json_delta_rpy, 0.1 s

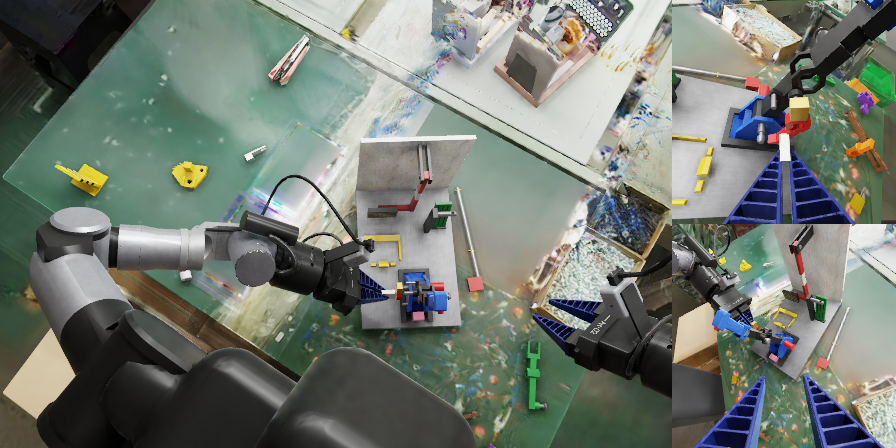R 377 -192 305, 8 77 -63, 91 -32 -28, 40. L 300 31 110, 33 -83 -45, -77 -51 38, 9. Camera 118 25 1130, 24 15 -96, 53 -85 0

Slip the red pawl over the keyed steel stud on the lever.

{"left": {"position": {"x": 0.6, "y": -1.2, "z": -0.2}, "grip": 0.00}}
